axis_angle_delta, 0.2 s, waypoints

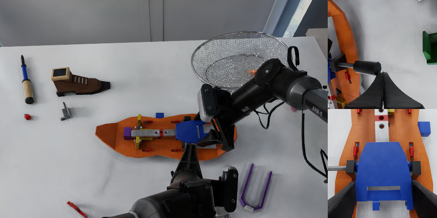R 408 -109 60, -3 58 -81, 100 1 -3, 66. L 286 -62 55, 48 -5 -88, -87 14 -48, 0. Camera 83 -6 643, 56 -2 -83, -3 -100 0

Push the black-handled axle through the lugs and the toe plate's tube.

right position: 0.4 -0.1 0.0; rotation: -0.30 -0.74 -0.60 1.1; gripper: 2.5
left position: 0.5 -0.7 0.4; rotation: -0.94 -0.30 -0.19 1.6
